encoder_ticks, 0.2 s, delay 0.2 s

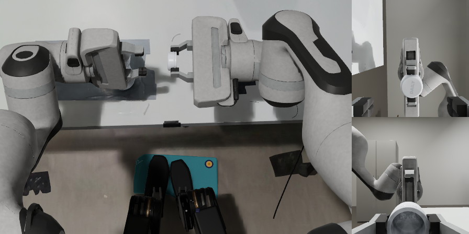R joints -14 21 21 -108 88 99 -83, 605 3 276, 0 100 0, 100 0 0, 39. L joints 0 21 5 -108 -89 85 84, 606 78 274, -1 -100 1, 0 1 100, 78. Camera 139 7 1127, 37 0 -93, -1 -100 0
1892,2288,2292,816,3050,3180,1101,39,2045,2282,2106,819,1037,3017,3000,78

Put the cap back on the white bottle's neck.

1892,2288,2292,815,3050,3180,1101,34,2028,2272,2088,810,1022,3050,2997,78
